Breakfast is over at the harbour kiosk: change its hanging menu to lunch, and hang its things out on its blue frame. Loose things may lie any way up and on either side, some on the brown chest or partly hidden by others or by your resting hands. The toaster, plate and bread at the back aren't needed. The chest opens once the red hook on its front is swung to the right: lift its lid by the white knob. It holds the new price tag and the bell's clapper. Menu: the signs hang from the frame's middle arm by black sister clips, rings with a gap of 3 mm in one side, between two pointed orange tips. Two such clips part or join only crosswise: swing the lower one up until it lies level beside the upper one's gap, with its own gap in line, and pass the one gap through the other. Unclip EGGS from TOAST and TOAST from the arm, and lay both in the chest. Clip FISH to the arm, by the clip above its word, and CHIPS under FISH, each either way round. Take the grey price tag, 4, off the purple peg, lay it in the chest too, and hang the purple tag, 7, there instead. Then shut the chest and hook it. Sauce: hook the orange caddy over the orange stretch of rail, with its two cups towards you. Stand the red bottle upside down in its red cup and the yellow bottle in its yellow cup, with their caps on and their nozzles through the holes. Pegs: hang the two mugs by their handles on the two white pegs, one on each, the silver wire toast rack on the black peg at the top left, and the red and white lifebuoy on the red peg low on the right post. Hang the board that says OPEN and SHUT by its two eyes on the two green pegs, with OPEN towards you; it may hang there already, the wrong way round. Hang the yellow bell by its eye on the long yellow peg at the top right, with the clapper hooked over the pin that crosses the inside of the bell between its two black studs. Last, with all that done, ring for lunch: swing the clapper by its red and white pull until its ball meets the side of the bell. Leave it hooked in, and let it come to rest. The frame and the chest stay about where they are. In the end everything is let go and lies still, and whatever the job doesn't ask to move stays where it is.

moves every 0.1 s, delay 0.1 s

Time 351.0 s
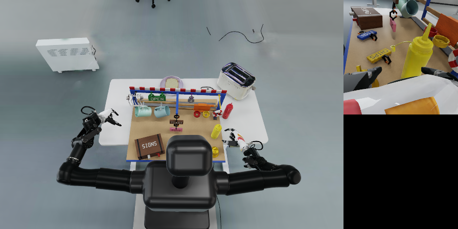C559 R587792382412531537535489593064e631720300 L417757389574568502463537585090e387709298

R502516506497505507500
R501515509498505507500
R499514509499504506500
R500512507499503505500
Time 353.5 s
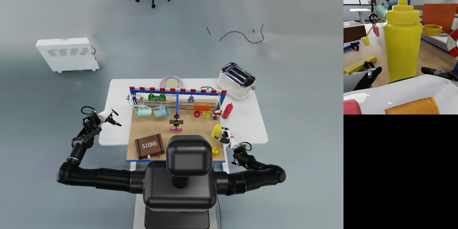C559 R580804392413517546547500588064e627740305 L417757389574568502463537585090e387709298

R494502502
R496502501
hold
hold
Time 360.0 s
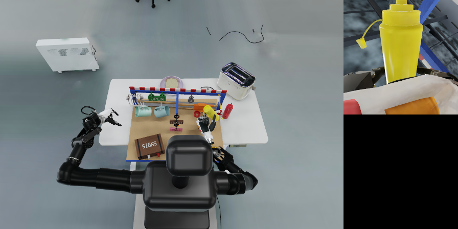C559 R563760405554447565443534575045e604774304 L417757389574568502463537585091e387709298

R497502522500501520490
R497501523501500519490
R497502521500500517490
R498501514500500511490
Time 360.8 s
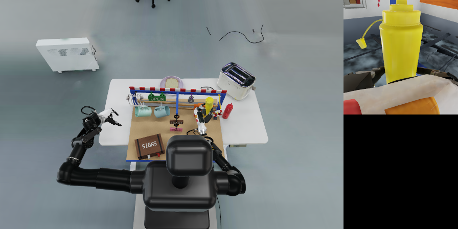C559 R561762419571474566434508574045e588780314 L417757389574568502463537585091e387709298

R500501505500500504490e503495510
R498499505501499502490
R499502506500500504490
R499502507500500505490
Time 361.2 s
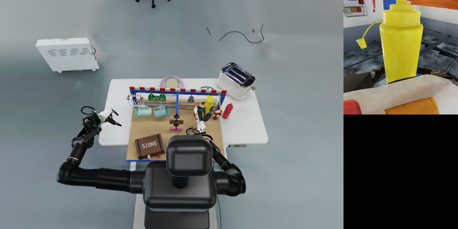C559 R561762422572479566433503574045e587779317 L417757389574568502463537585091e387709298

R499502506500500504490
R500502504e502496506
Re505496505
hold
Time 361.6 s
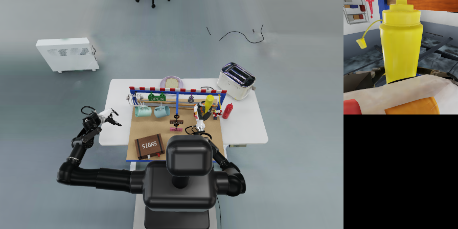C559 R561763424573483566433500574045e585779319 L417757389574568502463537585091e387709298

hold
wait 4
R501507499
R502514499
R503519499499500501490
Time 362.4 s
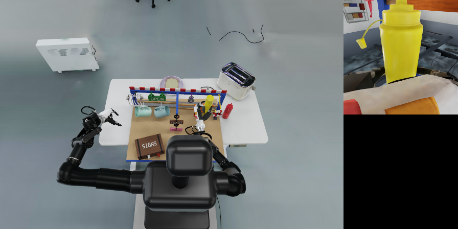C559 R561765424573481566433500574045e586779319 L417757389574568502463537585091e387709298

R503519499
R502512499
R501511500e502498502
R501511500e502498503
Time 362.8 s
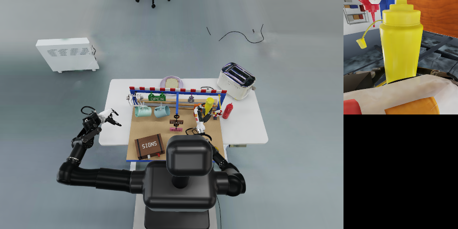C559 R562770424573483566433500574045e584779318 L417757389574568502463537585091e387709298

R500509500
R500506500
R500506500
R500507500
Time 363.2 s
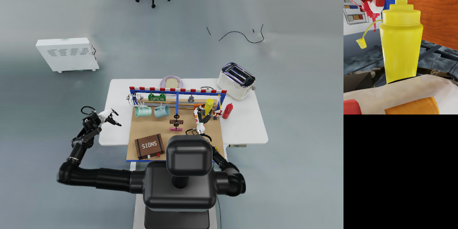C559 R562773424573482566433500574045e584779318 L417757389574568502463537585091e387709298

R500509500
R499509500
R500507500
R500504499e503498503
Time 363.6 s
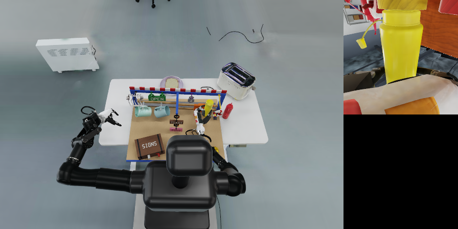C559 R562775424573482566433499574045e583779319 L417757389574568502463537585091e387709298

R500504500e504498503
R499504500
R500504500
R500504500
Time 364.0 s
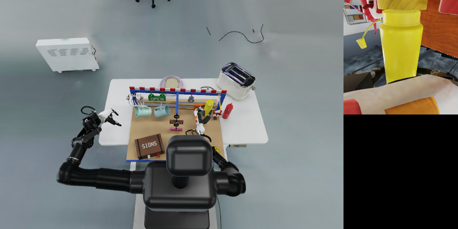C559 R562775424573482566433499574045e584779319 L417757389574568502463537585091e387709298

R500504500
R500503500
R500503500
R500503500
R500503500
R500503500
R500503500
R500503500
R500503500500499500531
R500503500500499500531
R500503500499500500520
R499498500501500500506
R499496499
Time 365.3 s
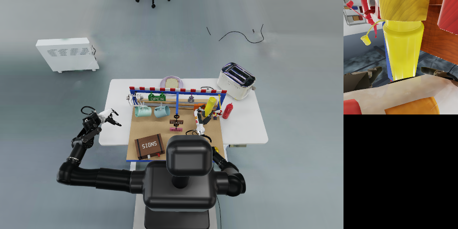C559 R562777424573483566433500574064e584779319 L417757389574568502463537585091e387709298

R500497500
hold
hold
hold
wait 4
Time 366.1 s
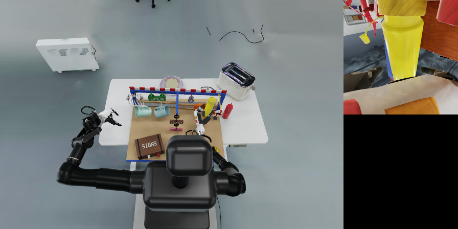C559 R562776424573482566432499574064e584779319 L417757389574568502463537585091e387709298

R490503491
R480505482
R484504477497500495500
R495499476495501490500
R506495476495501485500
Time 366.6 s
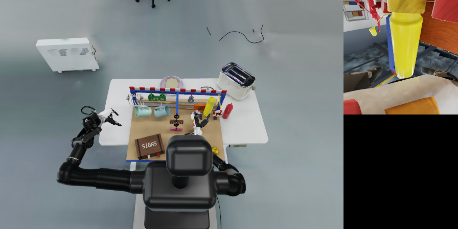C559 R558776415572478566434507575064e587779315 L417757389574568502463537585091e387709298

R510493477495500483500
R513494479494501482500e529494478
R513495480494501482500e524495475
R515498481494502482500
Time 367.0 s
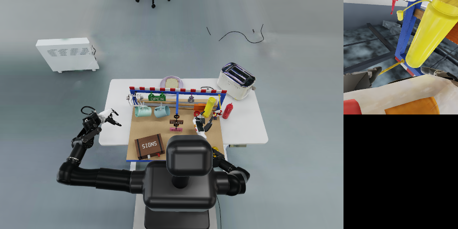C559 R561772408565465567438526574064e599776310 L417757389574568502463537585091e387709298

R514497483495501482500
R512498484494501482500
R512499485494501481500
R512499486495500481500
